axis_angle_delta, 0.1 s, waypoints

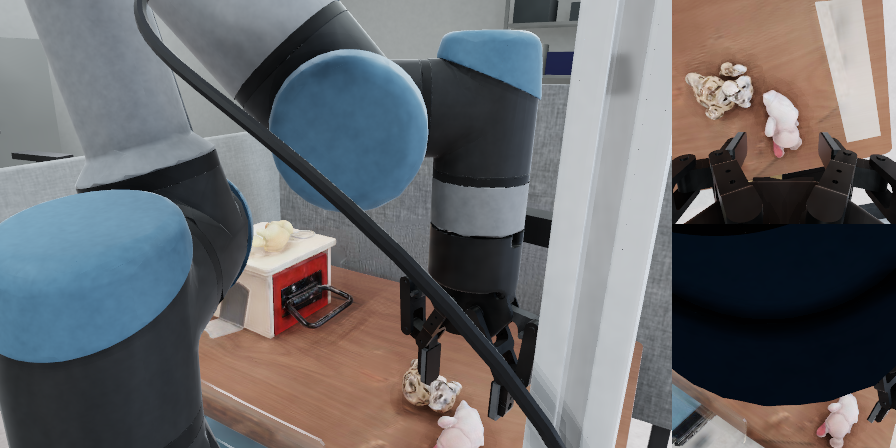R 244 -155 74, 0 0 -100, -22 -98 0, 63. Camera -158 -280 354, 80 52 -30, 55 -84 0

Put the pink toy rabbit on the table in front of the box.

position: 0.0 -0.1 -2.5; rotation: 0.59 0.02 0.81 0.2; gripper: 6.3
